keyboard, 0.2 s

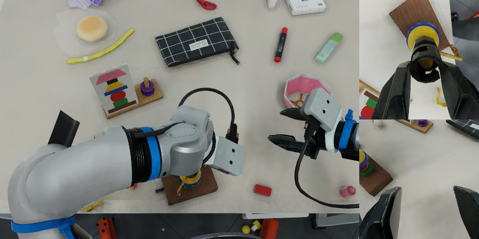R 193 500 229, -71 57 42, 51 0 86, 59. L 17 520 160, 0 100 1, -26 1 -97, 28. Camera 671, 0 90 44, 100 0 0

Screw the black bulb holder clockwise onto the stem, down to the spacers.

L> f1 e21 x28
